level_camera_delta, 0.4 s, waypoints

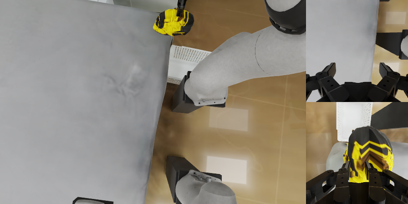R 124 725 554, -4 99 -14, -14 -14 -98, 27. L -146 588 -243, 3 100 1, 99 -3 -11, 85. Camera 1455, 0 99 16, 100 0 0

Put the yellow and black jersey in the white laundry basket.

R623586493485525494473
